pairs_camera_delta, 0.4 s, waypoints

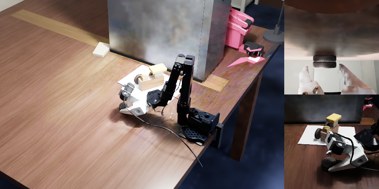R -56 43 1264, -81 22 54, -34 58 -74, 53. Camera 833, 0 -79 -62

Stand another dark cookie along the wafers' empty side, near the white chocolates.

position x=-2 y=-2 z=+1 rotation rx=-0.1 ry=+0.2 rz=-0.2 grip=-24
